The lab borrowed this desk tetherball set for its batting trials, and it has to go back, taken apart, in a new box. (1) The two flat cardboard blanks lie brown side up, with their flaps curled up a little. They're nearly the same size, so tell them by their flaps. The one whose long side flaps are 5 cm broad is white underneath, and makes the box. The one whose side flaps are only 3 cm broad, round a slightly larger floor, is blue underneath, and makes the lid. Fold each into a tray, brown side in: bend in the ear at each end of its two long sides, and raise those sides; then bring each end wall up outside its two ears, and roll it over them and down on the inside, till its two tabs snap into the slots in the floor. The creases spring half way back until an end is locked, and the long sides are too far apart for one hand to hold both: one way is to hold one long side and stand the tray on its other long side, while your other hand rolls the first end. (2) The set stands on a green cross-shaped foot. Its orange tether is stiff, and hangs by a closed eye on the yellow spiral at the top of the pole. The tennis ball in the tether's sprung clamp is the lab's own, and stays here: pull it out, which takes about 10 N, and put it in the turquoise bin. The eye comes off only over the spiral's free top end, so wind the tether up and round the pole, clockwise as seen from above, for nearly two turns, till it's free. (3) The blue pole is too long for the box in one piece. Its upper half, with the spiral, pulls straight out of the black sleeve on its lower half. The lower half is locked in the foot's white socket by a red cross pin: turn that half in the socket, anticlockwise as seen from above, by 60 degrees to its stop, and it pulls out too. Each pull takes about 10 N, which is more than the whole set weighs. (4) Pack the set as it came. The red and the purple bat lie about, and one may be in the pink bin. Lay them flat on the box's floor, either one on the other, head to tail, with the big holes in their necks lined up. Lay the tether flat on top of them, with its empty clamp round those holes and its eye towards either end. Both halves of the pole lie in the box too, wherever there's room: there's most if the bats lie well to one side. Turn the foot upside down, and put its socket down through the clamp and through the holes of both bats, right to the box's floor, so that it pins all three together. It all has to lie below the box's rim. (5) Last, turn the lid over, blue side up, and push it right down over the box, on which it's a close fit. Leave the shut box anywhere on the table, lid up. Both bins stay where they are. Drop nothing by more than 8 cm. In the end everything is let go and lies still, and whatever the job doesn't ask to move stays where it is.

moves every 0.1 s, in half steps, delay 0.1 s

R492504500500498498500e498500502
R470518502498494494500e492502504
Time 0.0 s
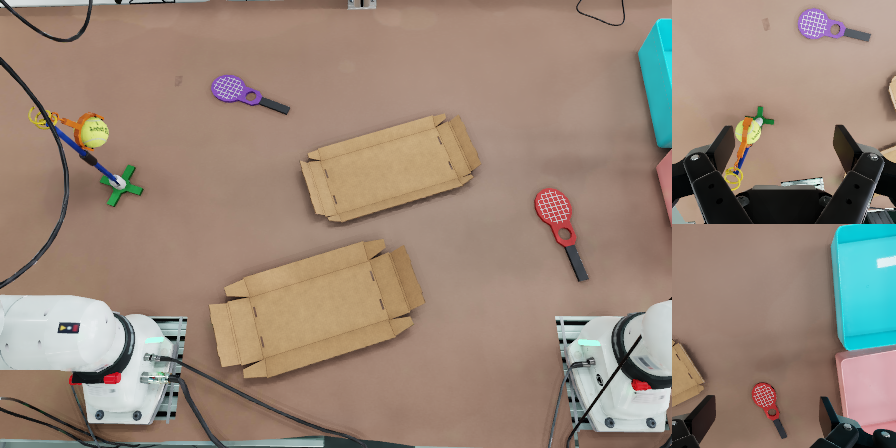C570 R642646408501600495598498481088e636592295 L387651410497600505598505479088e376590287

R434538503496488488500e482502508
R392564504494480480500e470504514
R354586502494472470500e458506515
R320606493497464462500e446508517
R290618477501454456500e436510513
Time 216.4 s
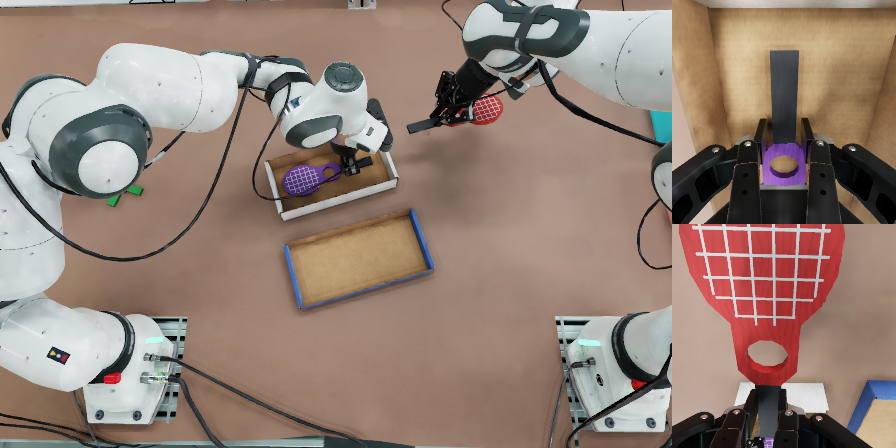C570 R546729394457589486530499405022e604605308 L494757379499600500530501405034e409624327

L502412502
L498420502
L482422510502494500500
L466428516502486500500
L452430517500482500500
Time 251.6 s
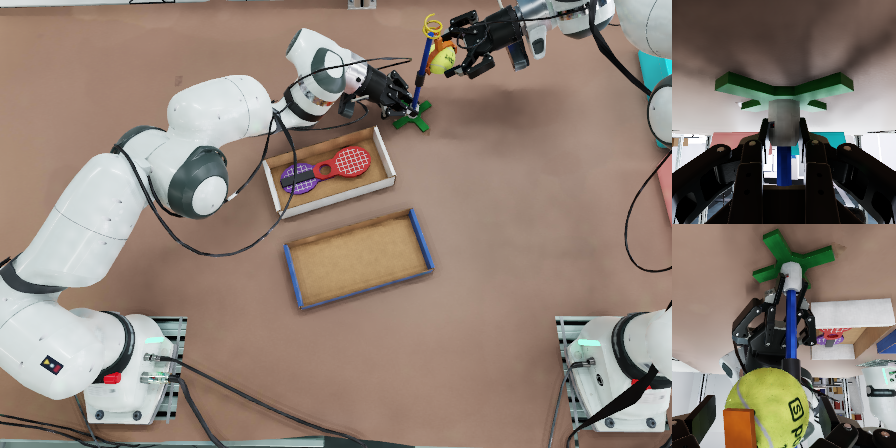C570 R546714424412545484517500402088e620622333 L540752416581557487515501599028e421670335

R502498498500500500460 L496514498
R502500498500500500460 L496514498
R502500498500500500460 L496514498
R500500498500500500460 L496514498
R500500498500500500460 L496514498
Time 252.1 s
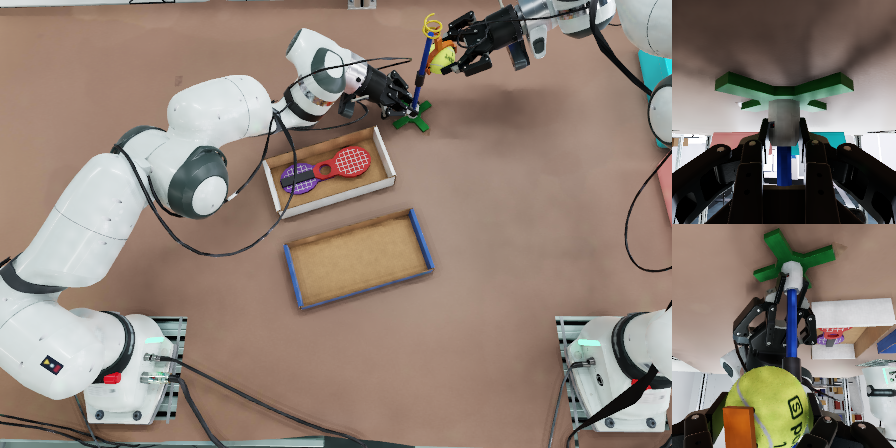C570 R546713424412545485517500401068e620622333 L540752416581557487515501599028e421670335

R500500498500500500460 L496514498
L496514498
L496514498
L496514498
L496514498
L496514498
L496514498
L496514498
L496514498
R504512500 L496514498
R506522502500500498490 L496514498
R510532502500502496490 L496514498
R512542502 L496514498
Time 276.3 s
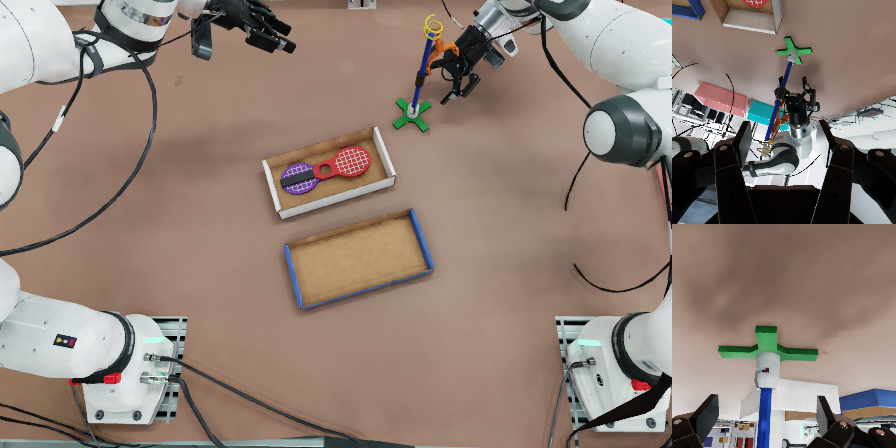C570 R545743421436559451561501421084e619660348 L469684414577564499479527594062e385598308

R504500512494506502500
R504500512494506502500
R504500512494506502500
R504498512496504504500
R504494514
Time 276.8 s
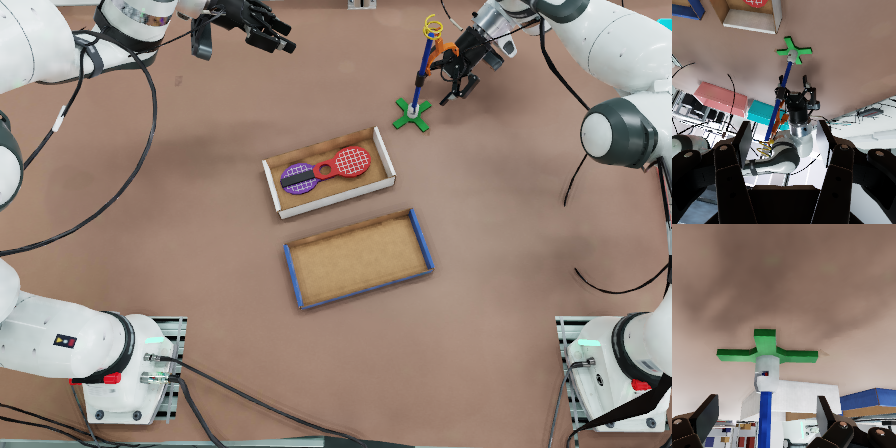C570 R545744421435558451560499420084e619662348 L469684414577564499479527594062e385598308

R504490516
R504488512
R500490506
R498494500
R496498498
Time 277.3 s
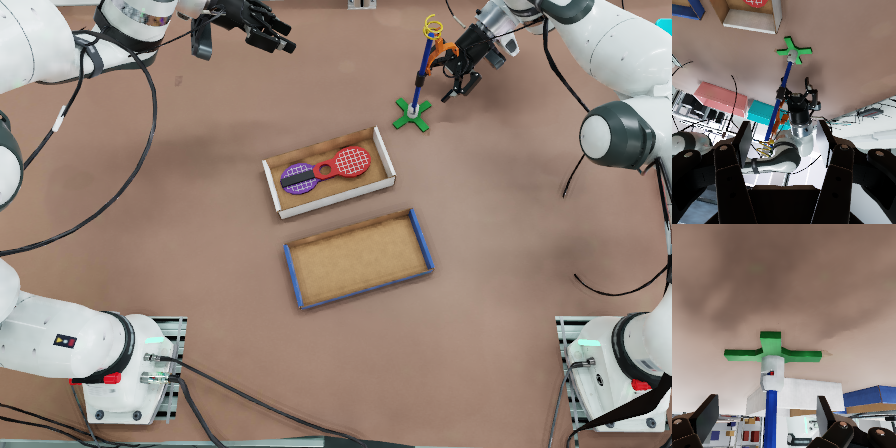C570 R546743423433556452559500419084e620666349 L469684414577564499479527594062e385598308

R498500496
R500502496
R500502496
R500502496
R500502496
R500502496
hold
R502502498
R504502498
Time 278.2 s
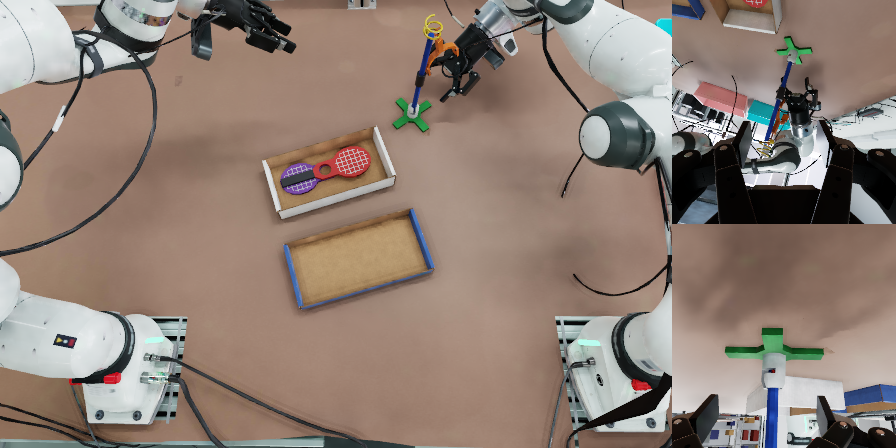C570 R545743423433556451559500419084e620666349 L469684414577564499479527594062e385598308

R504502498
R504502500
R504500500
hold
hold
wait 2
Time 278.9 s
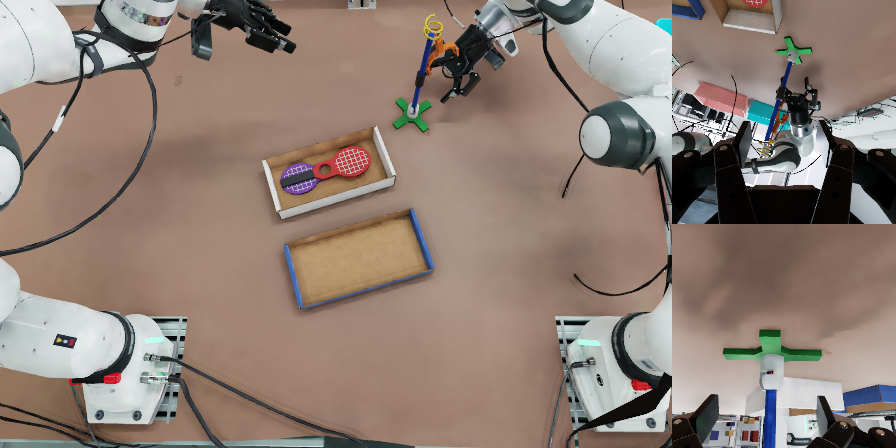C570 R546743423433556451559500419084e620665349 L469684414577564499479527594062e385598308

hold
hold
hold
hold
hold
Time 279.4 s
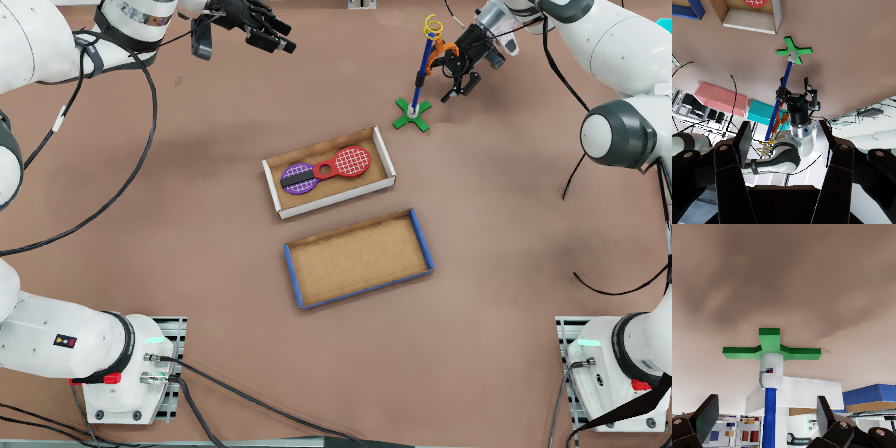C570 R546743423434557451559500419084e620665349 L469684414577564499479527594062e385598308

hold
R486512492500500500478
R474522482500500500478
R466528476500500500479
R462526471500500500495
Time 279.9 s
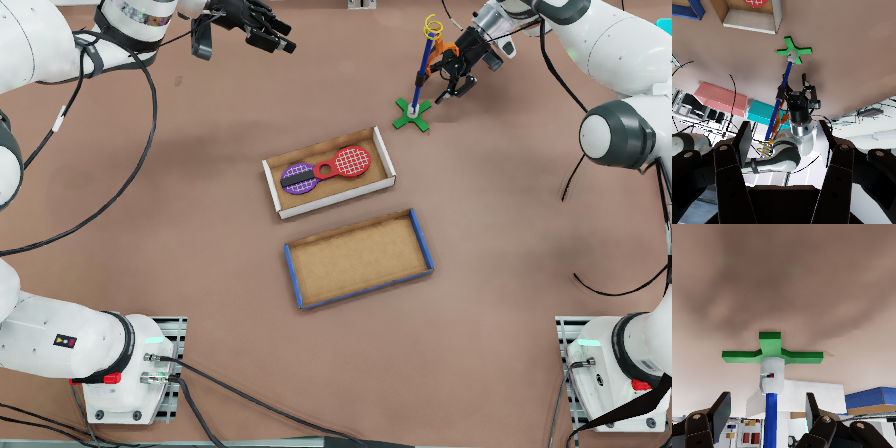C570 R544745422434557452559499419064e619664348 L469684414577564499479527594062e385598308

R474514480
R478508484
R482504486
R482504488
R484502490500500506500
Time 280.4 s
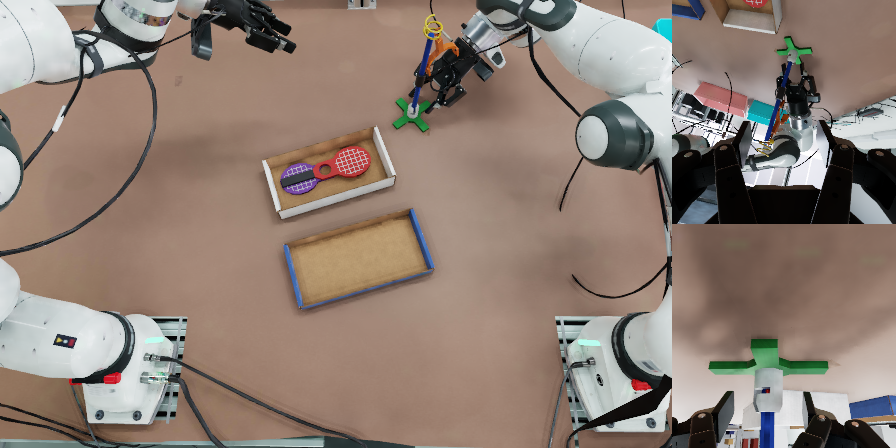C570 R540750418435559451559498419062e617662348 L469684414577564499479527594062e385598308

R482500492500500506500
R480500492500500506500
R478500492500500506500
R476502492500500508500
R478500492500502508500
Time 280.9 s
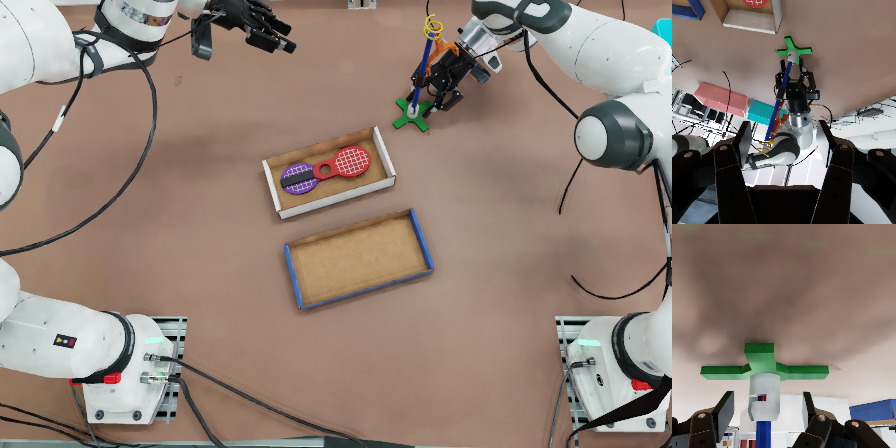C570 R538752416436559451559498420062e616662347 L469684414577564499479527594062e385598308

R484498496500502508500
R486494498500502506500
R488490500500502506500
R488488502500502508500
R488490502500502508500
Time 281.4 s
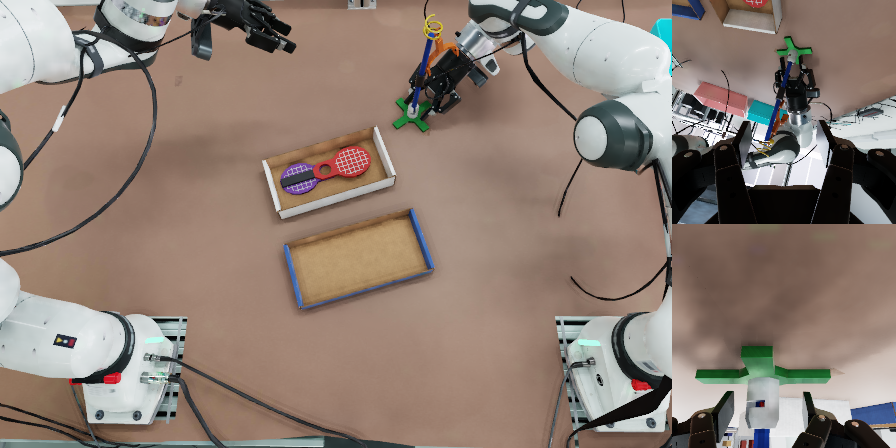C570 R537753415436559451559498420062e615661347 L469684414577564499479527594062e385598308

R492492500500502506500
R496496500
R500496500
R502496502
R502496502
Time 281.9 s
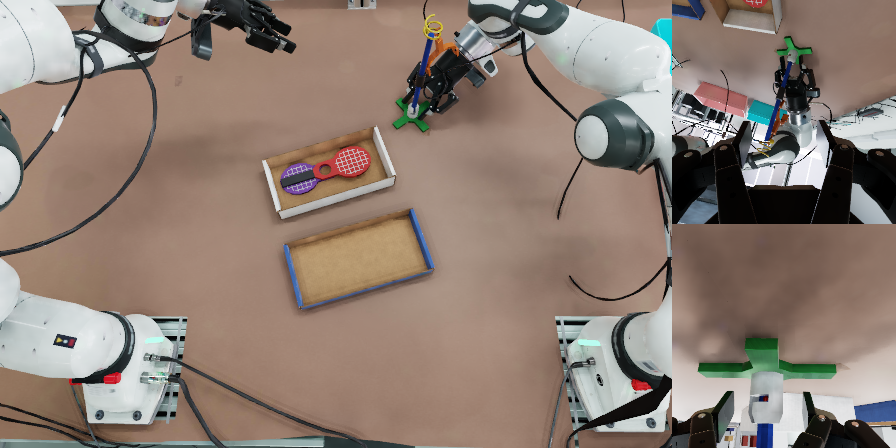C570 R535752415434558452559500419062e615661347 L469684414577564499479527594062e385598308

hold
hold
hold
hold
hold
R500500500500498500460
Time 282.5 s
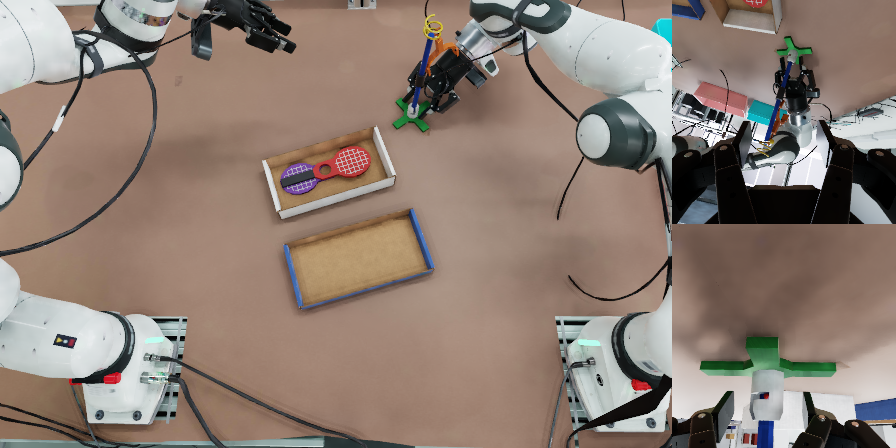C570 R536751416433557452558500419062e616660347 L469684414577564499479527594062e385598308

R500502500500498500460
R500502500500498500460
R500502500500500500460
R500502500500500500471
R500502500500500500471
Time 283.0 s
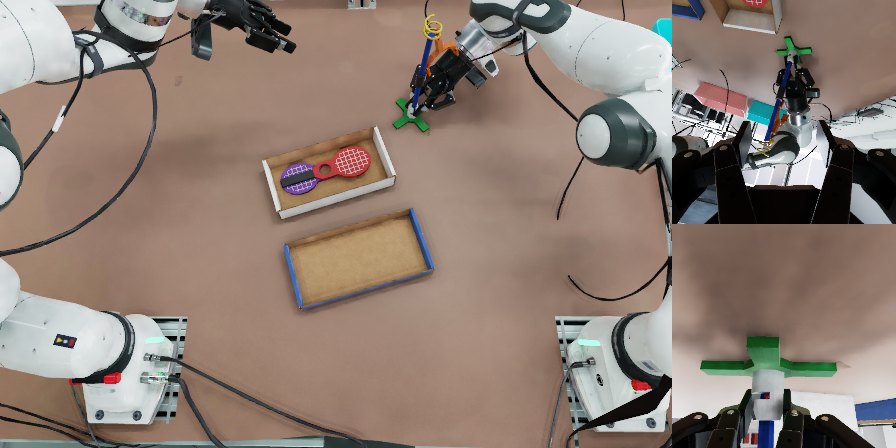C570 R536751416433557452559500419029e616660347 L469684414577564499479527594062e385598308

R500502500500500500471
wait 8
R500474500500502502490
R498448500502506504490
R498438500502512508490
R496430500504518512490
R496428496504522514490
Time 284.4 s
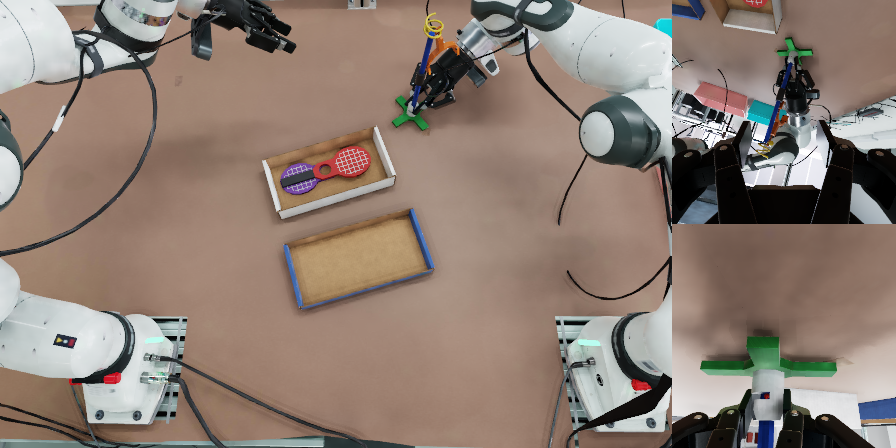C570 R535749417431556455556502417029e617657347 L469684414577564499479527594062e385598308

R498430490504524514490
R496424486508530520490
R492418484512534524490
R494412480520532528490
R496408476526528528490
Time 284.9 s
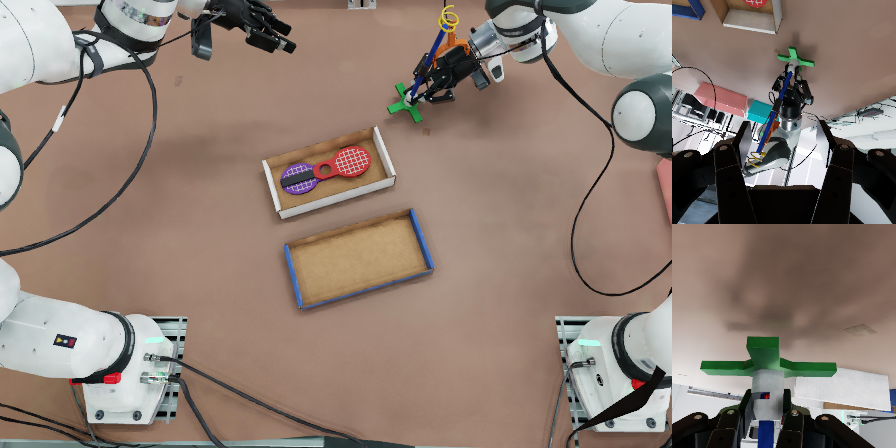C570 R533741419418549471540514409029e621642344 L469684414577564499479527594062e385598308

R498410476534522526490
R498414478540516525490
R496418480544510523490
R496422484546506523490
R494424488548504521490
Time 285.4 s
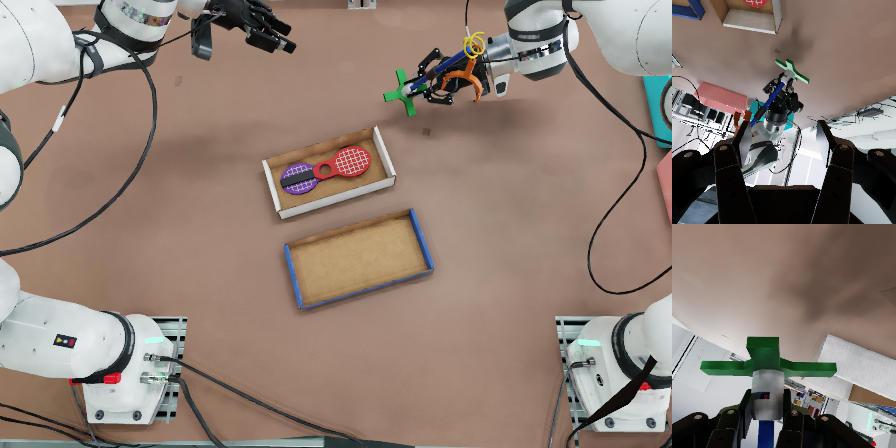C570 R531730416408537491525541413029e627628339 L469684414577564499479527594062e385598308

R494426492550504519490
R494426496550502517490
R494426496550500515490
R494426496552498513490
R494426496552498511490
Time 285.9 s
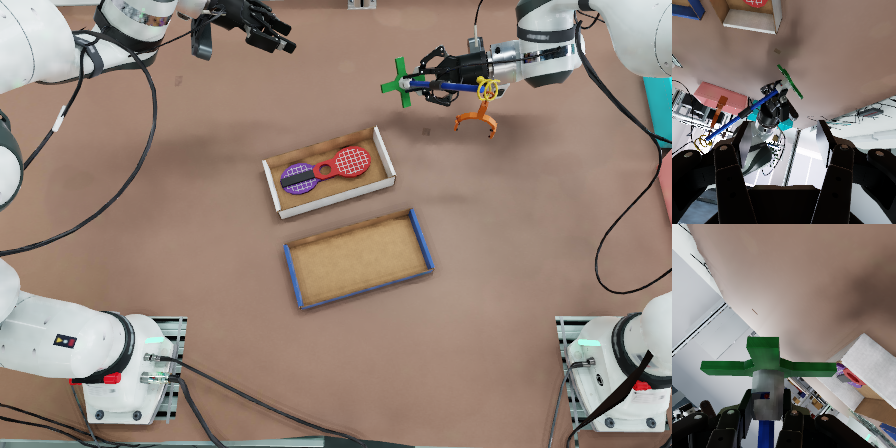C570 R529722415404527501519570431029e630623336 L469684414577564499479527594062e385598308

R492426496552498509490
R492428496554496507490
R492428496554496505490
R494430496554496503490
R494432496552496503490
